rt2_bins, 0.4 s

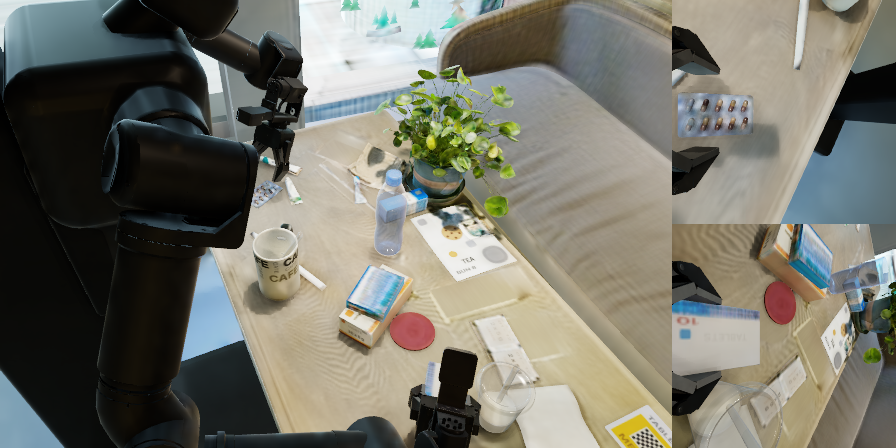R 315 -364 74, 48 60 -64, 78 -63 -1, 67. L 235 328 64, -41 -22 -89, -48 88 0, 72. Camera -25 -693 899, 29 66 -70, 91 -40 0

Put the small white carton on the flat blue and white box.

0 125 149 140 127 126 126 106 129 127 128 128 128 128 86
